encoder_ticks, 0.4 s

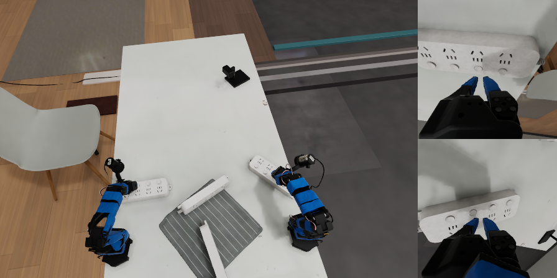R joints 80 -26 41 45 33, 213 -254 71, 48 11 -87, 63 65 42, 9. L joints -90 -22 41 43 107, 214 286 60, 48 -6 -88, -9 99 -11, 10. Camera -162 -8 940, 54 -2 -84, -7 -100 -3
2960,1752,2519,2563,2420,9,1019,1793,2513,2535,3265,10

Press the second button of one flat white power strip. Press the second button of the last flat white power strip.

2964,1651,2342,2827,2423,63,1006,1697,2333,2796,3109,63
